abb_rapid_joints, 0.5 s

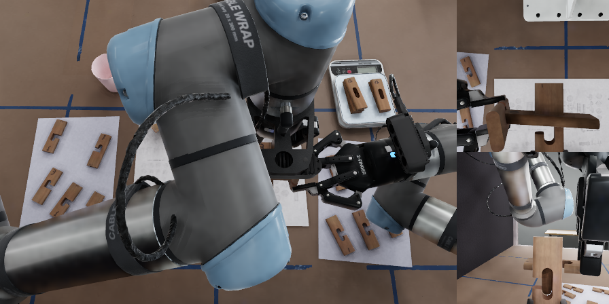R joints 37 -69 79 38 126 26, 334 -144 263, -17 98 -11, 98 18 0, 28. L joints -28 -160 -95 -59 -110 110, 375 -86 300, -3 0 -100, 1 100 0, 28. Camera 182 -25 809, 34 -1 -94, 0 -100 1
T_ROB_R: MoveAbsJ [36.5,-68.9,79.1,38.5,126.1,25.8], vmax, fine, tool0;
T_ROB_R: g_MoveTo 28.0;
T_ROB_L: MoveAbsJ [-28.1,-159.9,-94.5,-59.1,-109.7,110.4], vmax, fine, tool0;
T_ROB_L: g_MoveTo 27.9;

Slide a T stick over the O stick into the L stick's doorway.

T_ROB_R: MoveAbsJ [34.4,-70.6,80.2,38.2,120.8,23.6], vmax, fine, tool0;
T_ROB_R: g_MoveTo 0.0;
T_ROB_L: g_MoveTo 0.2;
